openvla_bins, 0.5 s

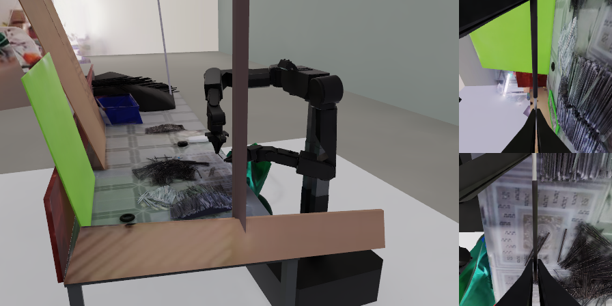R -60 -8 1936, 0 94 34, -94 12 -32, 5. L -14 34 1848, -89 19 -41, 3 93 36, 1. Camera 795, 0 -94 -34

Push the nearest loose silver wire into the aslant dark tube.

128 128 128 128 128 128 0 126 127 132 129 130 129 37
